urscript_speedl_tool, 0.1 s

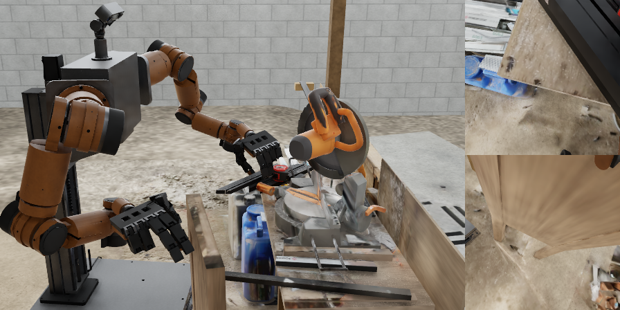R -151 736 1247, 54 84 -5, 10 -1 99, 150, tips -94 -46 167, -184 -207 115, -161 -231 111, -37 -90 43, -19 -109 35. L 115 860 2100, 2 100 -1, 86 -3 -51, 37, tips -97 74 149, -105 125 146, -72 133 147, -36 90 43, -18 109 35. Camera 902, 0 34 94, 100 0 0

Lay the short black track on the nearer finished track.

speedl(in_tool([0.000, 0.000, 0.000, 0.00, 0.00, 0.00]), a=5) # right
rq_move(0) # right
set_thumb([0.000, 0.000, 0.000]) # right
set_index([0.000, 0.000, 0.000]) # right
set_middle([0.000, 0.000, 0.000]) # right
set_ring([0.000, 0.000, 0.000]) # right
set_little([0.000, 0.000, 0.000]) # right
speedl(in_tool([0.001, 0.008, 0.039, 0.00, 0.00, 0.00]), a=5) # left
rq_move(195) # left
set_thumb([0.000, 0.000, 0.000]) # left
set_index([0.000, 0.000, 0.000]) # left
set_middle([0.000, 0.000, 0.000]) # left
set_ring([0.000, 0.000, 0.000]) # left
set_little([0.000, 0.000, 0.000]) # left
